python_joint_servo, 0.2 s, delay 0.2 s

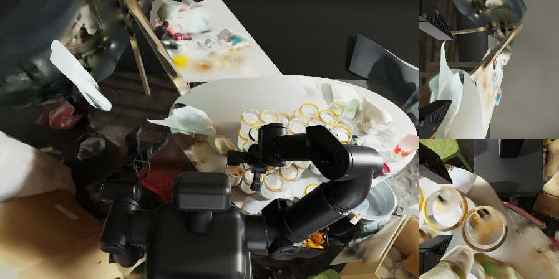R joints 7 -157 -14 -146 -92 25 27, 279 -208 102, 1 0 -100, 100 0 1, 95. L joints 6 7 14 -157 13 71 -10, 479 235 159, 96 -14 -26, -14 -99 1, 108. Camera -168 -27 1103, 53 1 -85, 3 -100 1
right.servo_j([0.120, -2.745, -0.246, -2.543, -1.601, 0.445, 0.479])
right.gripper.move(0.095)
left.servo_j([0.109, 0.130, 0.242, -2.742, 0.229, 1.232, -0.168])
left.gripper.move(0.108)

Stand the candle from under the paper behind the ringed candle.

right.servo_j([0.130, -2.745, -0.246, -2.543, -1.600, 0.444, 0.469])
